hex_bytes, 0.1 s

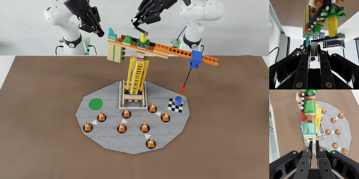R -122 491 635, 53 84 -13, -24 0 -97, 10. L 18 435 636, -75 63 -20, 25 -1 -97, 17. Camera 890, 3 81 59, 100 -3 0

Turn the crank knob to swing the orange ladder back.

800800800800800800E258058087F98018007F6EDB
